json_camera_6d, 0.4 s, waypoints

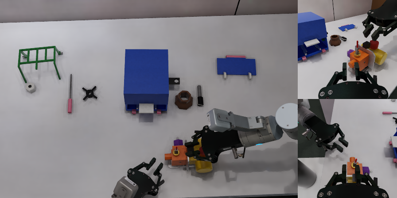R 103 125 968, -85 29 45, -5 -88 47, 17. L 16 170 992, 59 -67 45, 81 53 -27, 15. Camera 1039, 0 -45 -89
{"right": {"position": [0.103, 0.125, 0.968], "rotation": [-0.530, -0.377, -0.759, -0.049, -0.880, 0.472], "gripper": 0.017}, "left": {"position": [0.016, 0.170, 0.992], "rotation": [0.056, -0.518, -0.853, 0.807, 0.527, -0.267], "gripper": 0.015}}

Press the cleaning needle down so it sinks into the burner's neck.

{"right": {"position": [0.133, 0.154, 0.965], "rotation": [-0.533, -0.378, -0.756, -0.046, -0.880, 0.473], "gripper": 0.017}, "left": {"position": [0.055, 0.132, 0.974], "rotation": [0.062, -0.502, -0.862, 0.740, 0.603, -0.298], "gripper": 0.016}}
